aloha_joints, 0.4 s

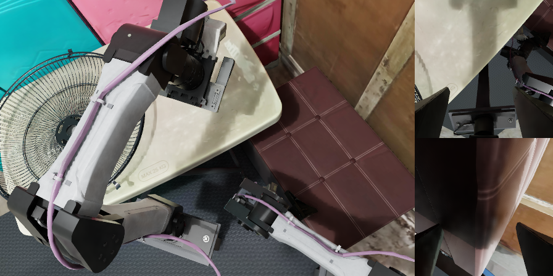R joints 70 200 110 -36 51 40, 175 -94 352, 61 -61 -51, 39 -32 86, 87. L joints -6 76 78 -70 0 0, 257 203 918, 37 -3 -93, -11 -99 -1, 77. Camera -1 2 1473, 30 26 -92, 30 -94 -17
[-0.104, 1.329, 1.359, -1.218, -0.006, -0.001, 0.88, 1.229, 3.496, 1.918, -0.623, 0.891, 0.699, 1.00]

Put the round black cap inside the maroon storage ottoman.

[-0.104, 1.329, 1.359, -1.218, -0.006, 0.001, 0.88, 1.285, 3.393, 1.794, -0.707, 0.802, 0.769, 1.00]
